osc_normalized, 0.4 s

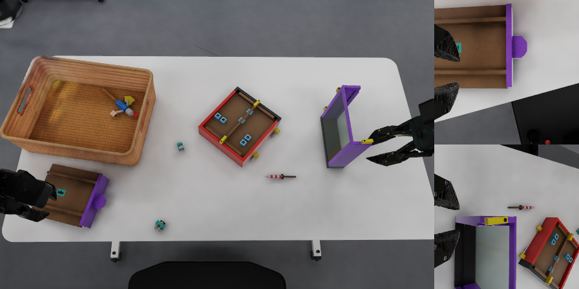R 452 -408 123, 0 59 -81, 100 1 1, 30. L 302 406 72, -4 -15 -99, -97 23 0, 32. Camera 146 -6 872, 39 -1 -92, 2 -100 2

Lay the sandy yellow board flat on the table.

[0.000, 0.000, 0.000, 0.000, 0.000, 0.000, 0.35, -0.007, -0.025, -0.101, 0.002, -0.002, 0.010, 0.40]
